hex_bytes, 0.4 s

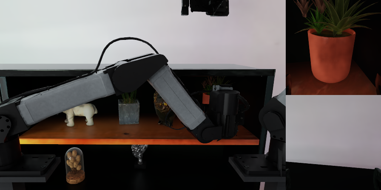R 180 -117 725, -12 22 97, 99 1 12, 98. L 266 210 702, 23 -1 97, 97 -5 -23, 97. Camera 494, 0 22 98, 100 0 0

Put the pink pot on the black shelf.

8008008008008008000137827F09168347B087E000
